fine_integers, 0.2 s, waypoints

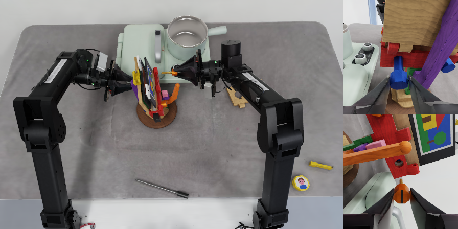R 473 -40 165, 4 98 -18, 21 17 96, 22. L 443 116 140, -5 -97 -22, -99 2 12, 24. Camera -12 -12 873, 42 -1 -91, -1 -100 0
47302,-3963,16465,-2886,-23155,-19369,2191,44338,11561,14043,14000,-12972,9748,2388

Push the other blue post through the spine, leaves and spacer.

47028,-3775,15945,-2950,-22886,-19160,1548,45897,11286,13683,13779,-14163,10996,1892
